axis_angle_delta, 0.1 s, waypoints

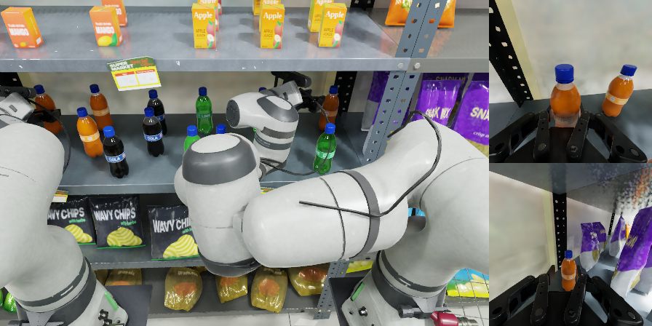R 620 -265 162, 61 -77 -19, -78 -62 0, 50. L 656 584 90, 91 -15 -38, -16 -99 1, 55. Camera -328 13 690, 76 -5 -64, -5 -100 2

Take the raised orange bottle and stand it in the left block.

right position: 1.3 -1.0 -0.5; rotation: -0.19 -0.12 -0.97 4.0
left position: 2.0 0.9 -0.4; rotation: 0.33 0.10 0.94 2.4; gripper: 1.7
